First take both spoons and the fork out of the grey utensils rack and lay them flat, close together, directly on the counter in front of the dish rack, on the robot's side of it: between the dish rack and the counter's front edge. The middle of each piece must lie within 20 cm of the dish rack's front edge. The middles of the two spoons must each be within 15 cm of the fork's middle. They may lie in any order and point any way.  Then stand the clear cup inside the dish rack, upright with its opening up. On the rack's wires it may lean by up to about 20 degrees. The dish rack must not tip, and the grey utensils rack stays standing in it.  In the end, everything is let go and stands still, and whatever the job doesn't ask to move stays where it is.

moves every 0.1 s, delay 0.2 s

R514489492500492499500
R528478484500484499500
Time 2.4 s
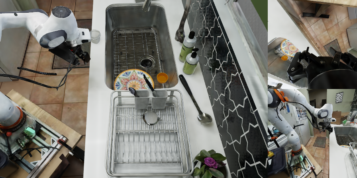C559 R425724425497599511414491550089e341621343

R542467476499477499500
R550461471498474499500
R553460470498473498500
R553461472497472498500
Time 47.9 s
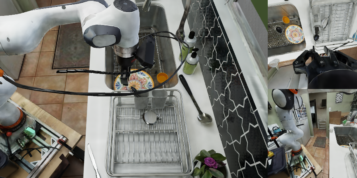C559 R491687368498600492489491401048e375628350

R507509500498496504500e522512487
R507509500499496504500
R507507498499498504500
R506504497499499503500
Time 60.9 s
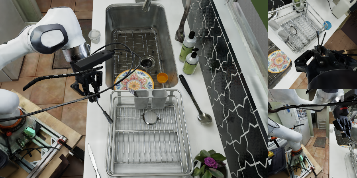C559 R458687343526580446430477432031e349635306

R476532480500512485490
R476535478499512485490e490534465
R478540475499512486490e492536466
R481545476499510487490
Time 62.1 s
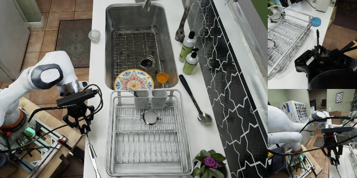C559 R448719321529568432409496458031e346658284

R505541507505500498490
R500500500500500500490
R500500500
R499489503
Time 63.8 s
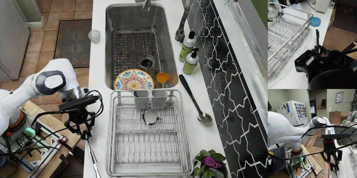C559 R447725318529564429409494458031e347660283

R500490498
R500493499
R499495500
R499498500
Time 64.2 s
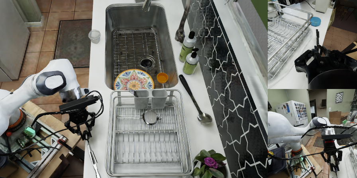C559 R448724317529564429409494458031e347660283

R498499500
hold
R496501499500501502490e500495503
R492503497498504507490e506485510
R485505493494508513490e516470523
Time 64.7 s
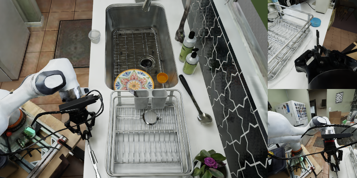C559 R448724317529564429410494458031e347659283

R479502490489513518490e527451540
R475494489483517522490e537434560
R473482491479522523490e542422581
R473466496475525522490e542418601
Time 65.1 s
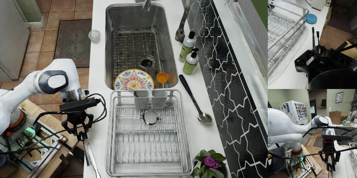C559 R441726316515566427408481465031e350655286

R474451505473527518490e537420616
R476441516472528513490e529428626
R478438525472527507490e519440628
R482441530475524503490e510453621
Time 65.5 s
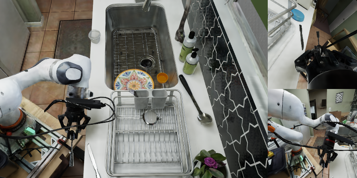C559 R431720317482554418412453488031e360639305

R486449529478520499490e502466606
R491462520483515498490e498478581
R495476508488511497490e497487555
R498486499491508497490
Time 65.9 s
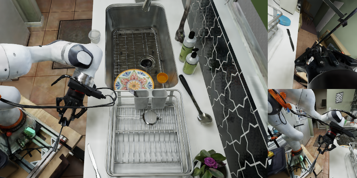C559 R425706328463537415416447514031e364627331

R498493494494506498490
R499497493496505498490
R499498494497504498490
R500498494498503498490
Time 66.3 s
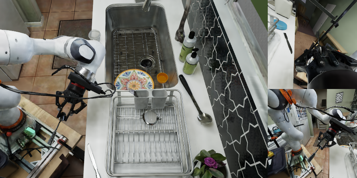C559 R424701330459531414417449522031e364624341

R500499496498503498490
R500499498498502498490
hold
hold
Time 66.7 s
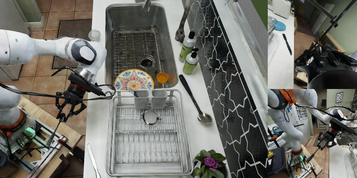C559 R424701329457531415417450524031e364624342

hold
R501502500
R501503500
R501503500
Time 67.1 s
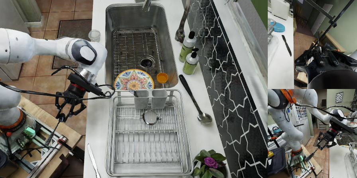C559 R423700329456529415417451526031e364624344

R501503500
R500502500
hold
hold
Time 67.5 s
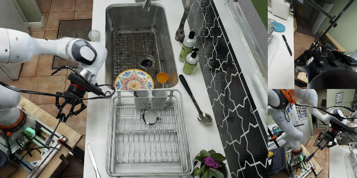C559 R424700329457530415416452526031e364624344

hold
R500503499e501500498
R501507498500499501490e501500501
R503513497500498501490e503500506
R504519495499496502490e503500512
R505523493497495502490e503499519
R507525490496493502490e502499527
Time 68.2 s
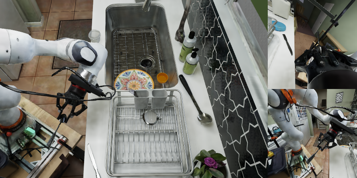C559 R424703328457531415416451524031e364624344

R508524486494492502490e498498535
R510522482494490501490e494497540
R511517478493489500490e488497544
R512512475494488499490e481496546
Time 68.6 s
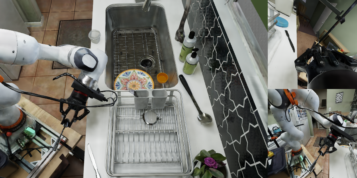C559 R426713327460532414416451521031e365624348

R513505473495487498490e474496546
R513499473497485497490e465495544
R513493474498485496490e457495542
R512489476500484494490e451496537
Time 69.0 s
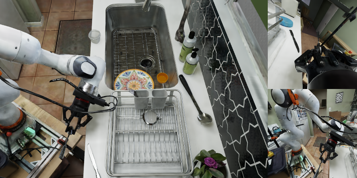C559 R429721321468533411412455515031e363623357

R512486480502483493490e445496530
R511484484505483492490e440497522
R510484489507482491490e438498514
R510486495509482490490e436500505
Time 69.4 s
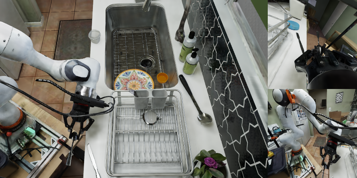C559 R435721315482539410407464503031e353622364

R509489501511481490490e437501497
R507493506512481491490e440503490
R506496511513481492490e443504484
R504499514513482493490e448505480
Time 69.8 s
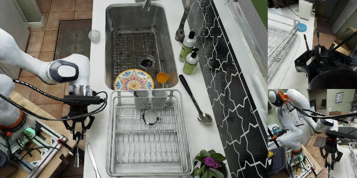C559 R440718314501551414403478486031e338622365

R503501516512483494490e454506478
R502503517511484495490e460507477
R500505516509485496490e467507478
R498505513506487498490e474506482
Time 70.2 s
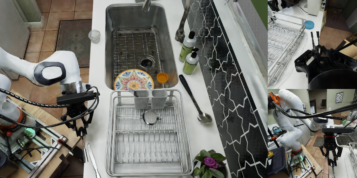C559 R444717319519563425405493470031e326622360

R496505508503490500490e481505487
R495505503500492501490e487503492
R495505500499494502490
R495505498498495503490
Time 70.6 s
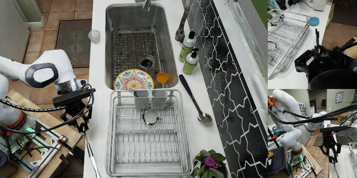C559 R445717324529568433407502462031e319624355

R496505498497495504490
R496505498497495504490
R496504498497496503490
R497502498498498502490
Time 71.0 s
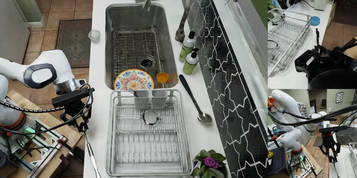C559 R445717324530568434408502460031e318624355

hold
hold
hold
hold
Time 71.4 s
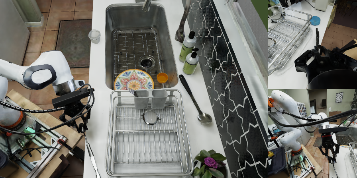C559 R444718323531568433409499458031e317624354

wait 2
R505514497
R510528493
R511534493
R513541492
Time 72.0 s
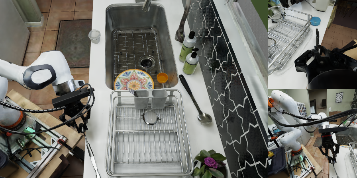C559 R444719323531567433410499457031e318624354

R514541493
R515538493
R514532494
R514526496501502498490
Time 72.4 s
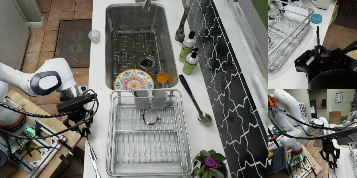C559 R446728321531567433410498456031e326622355

R514522497501502498490
R512519498501502498490
R511517499501502498490
R511516499502502498490
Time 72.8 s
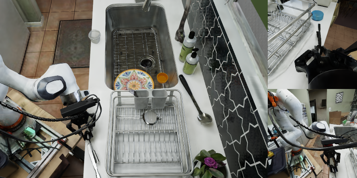C559 R447735320531567433410497456031e333621355

R510515499502503498490
R510515499502503498490
R510513499501502498490
R509511500
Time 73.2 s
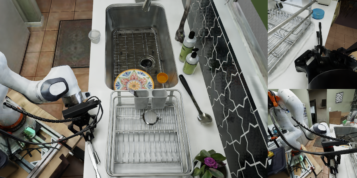C559 R448738320531567433410498456031e337621355

R508509500
R508507500502502499490
R508505500502502498490
R508505500502502498490
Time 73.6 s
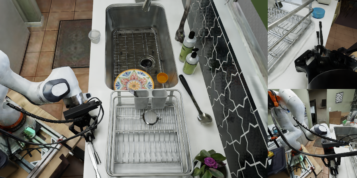C559 R449740320531567432410497456031e340620355

R507505500502502499490
R506505500
R505504501
R503503501
